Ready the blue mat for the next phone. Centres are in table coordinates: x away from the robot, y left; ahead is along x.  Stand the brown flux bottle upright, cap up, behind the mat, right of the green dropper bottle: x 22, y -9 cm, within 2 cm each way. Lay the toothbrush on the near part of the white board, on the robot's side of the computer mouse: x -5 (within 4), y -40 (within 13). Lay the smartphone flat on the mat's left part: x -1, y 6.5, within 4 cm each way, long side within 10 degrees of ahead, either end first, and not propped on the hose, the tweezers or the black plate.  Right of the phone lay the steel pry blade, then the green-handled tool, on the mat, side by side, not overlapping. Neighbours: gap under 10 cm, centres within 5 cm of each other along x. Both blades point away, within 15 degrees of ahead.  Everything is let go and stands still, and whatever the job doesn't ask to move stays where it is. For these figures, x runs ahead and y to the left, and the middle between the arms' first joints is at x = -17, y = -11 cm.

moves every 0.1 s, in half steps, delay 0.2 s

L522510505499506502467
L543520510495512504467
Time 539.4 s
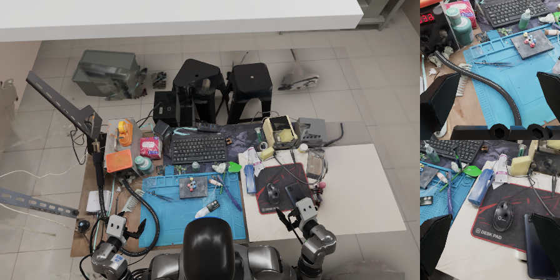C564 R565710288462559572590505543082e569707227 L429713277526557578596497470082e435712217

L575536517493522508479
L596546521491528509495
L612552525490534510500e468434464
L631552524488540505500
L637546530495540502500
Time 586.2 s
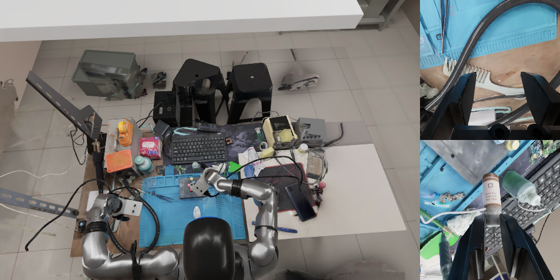C564 R492741327484590541420463548014e539687290 L419733283517598497486499401047e421673243

R499500538532454463490
R499498538533454461490
R499498534532456463490
R500500532531458465490
R501502530528466470490
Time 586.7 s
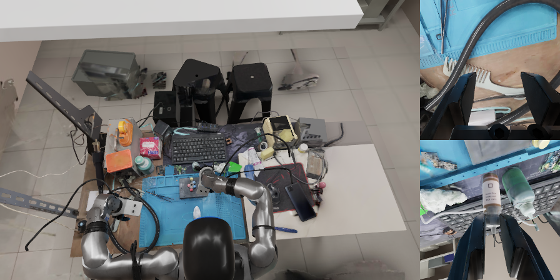C564 R491743333490582557401484505014e534686291 L419733283517598497486499401047e421673243

R501504528523472474490
R503510524516484484490
R505514521509492491490
R505506516505498498490
R507500513
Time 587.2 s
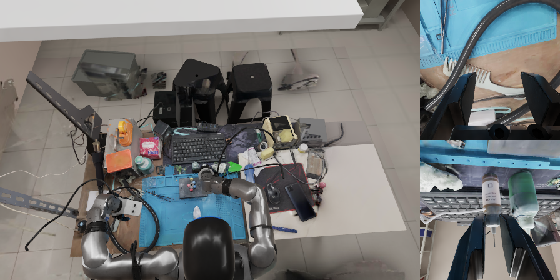C564 R490746336490576565401500485014e530686291 L419733283517598497486499401047e421673243

R506496510
R506496510
R508494511
R508494511
R508494511
R508494511
R506494510
R504496509
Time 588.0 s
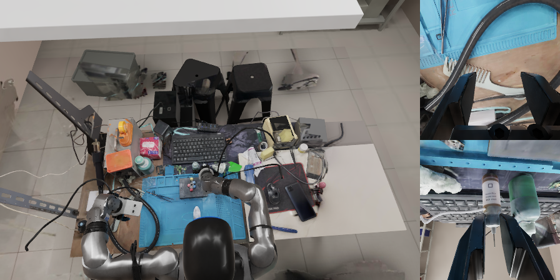C564 R490747337489575565401500484013e530687290 L419733283517598497486499401047e421673243

R502496508
R502496505
R501496503
R501496503
R500496504
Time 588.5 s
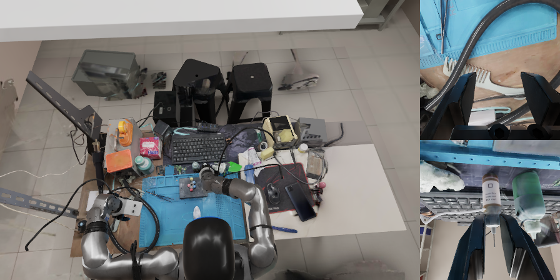C564 R490747337490575565401500485013e530687290 L419733283517598497486499401047e421673243

R502496505
R502496505
R500496504
R500496504
R500496504
R500496504
R500496504
R498496503
R499498502
hold
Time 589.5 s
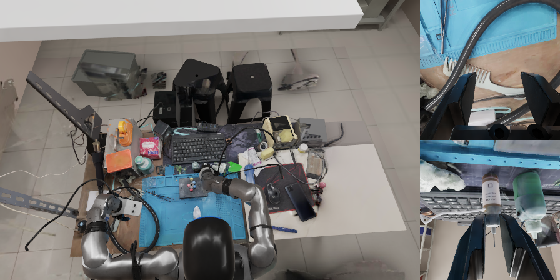C564 R491747338490575565401500485013e530687290 L419733283517598497486499401047e421673243

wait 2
R496498500
R493500501
R491500500
R493500501
R496504500
R497506501
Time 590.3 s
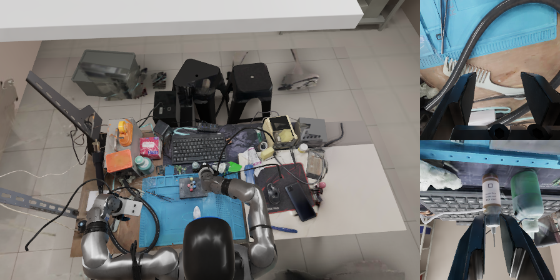C564 R490747338490575566401500484013e529687290 L419733283517598497486499401047e421673243

R498506499
R501510498
R502512497
R501512498
R501512498
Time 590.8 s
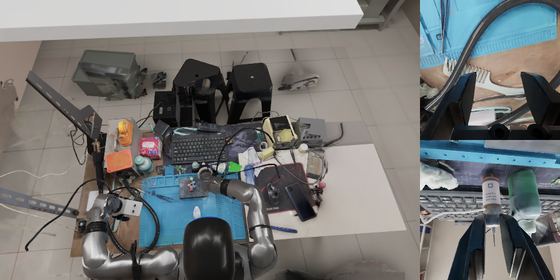C564 R489747338490574566401500484013e528688290 L419733283517598497486499401047e421673243

R501512498
R504512497
R505514496
R500500500500500500490
hold
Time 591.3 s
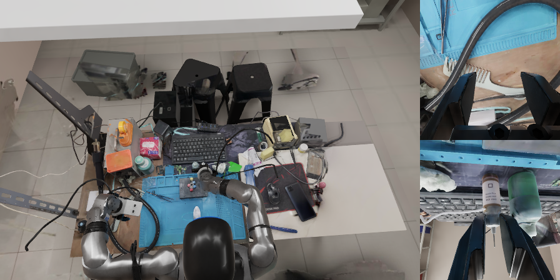C564 R488748339489574567401500484013e528689290 L419733283517598497486499401047e421673243

hold
hold
R500500500500500500514
R500500500500500500513
R500500500500500500510
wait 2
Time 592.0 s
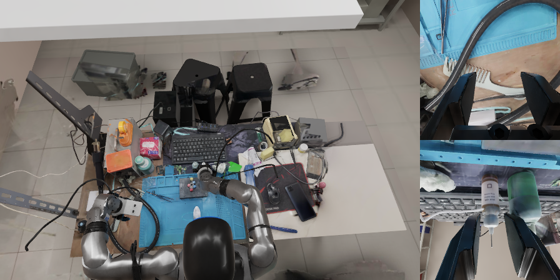C564 R488748338489574567401500484025e528688290 L419733283517598497486499401047e421673243

hold
R504484484
R506466469
R515458451487504502494
R523462442476510503494
R539482446458520502500
R542500448448524503500
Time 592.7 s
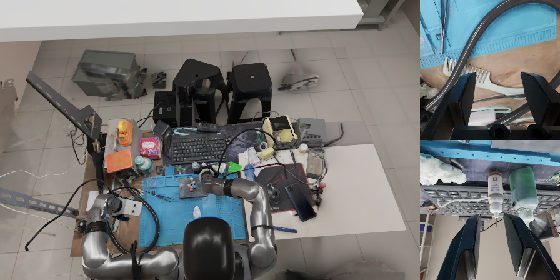C564 R492742334491575565401501486022e533684291 L419733283517598497486499401047e421673243

R549510456443530505500
R553510458443532505500
R551510462443530505500
R551510462443530505500
R537524470456524505500
